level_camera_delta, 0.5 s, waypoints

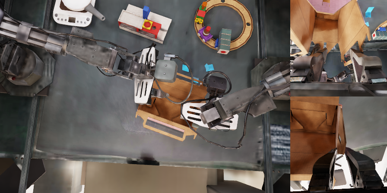R 182 773 73, 1 100 -3, 97 -2 -25, 12. L 72 706 176, 69 72 -11, 16 0 99, 49. Camera 928, 1 98 20, 100 -1 0

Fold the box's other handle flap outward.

R498499509505503502488 L499486481499505497501
